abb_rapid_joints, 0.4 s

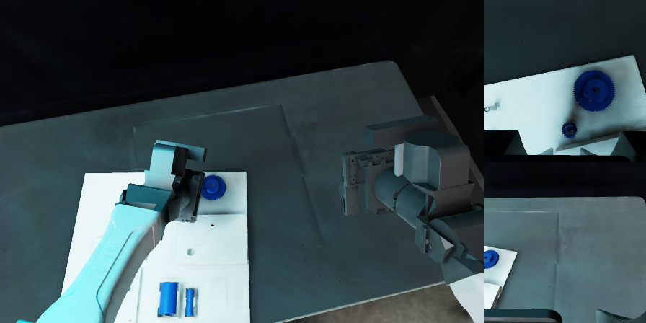R joints -1 73 70 -41 -1 0, 335 -253 218, 72 0 -69, -1 -100 -1, 73. L joints -23 118 89 -33 1 1, 424 67 49, 43 -20 -88, -41 -91 1, 32. Camera 145 9 794, 44 -11 -89, -22 -98 1
T_ROB_R: MoveAbsJ [-0.9,72.6,70.4,-41.3,-0.6,0.1], vmax, fine, tool0;
T_ROB_R: g_MoveTo 73.1;
T_ROB_L: MoveAbsJ [-23.3,117.5,88.6,-33.0,0.8,0.5], vmax, fine, tool0;
T_ROB_L: g_MoveTo 32.2;

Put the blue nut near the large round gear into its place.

T_ROB_L: MoveAbsJ [-23.6,118.0,89.6,-33.0,0.1,0.2], vmax, fine, tool0;
T_ROB_L: g_MoveTo 31.5;
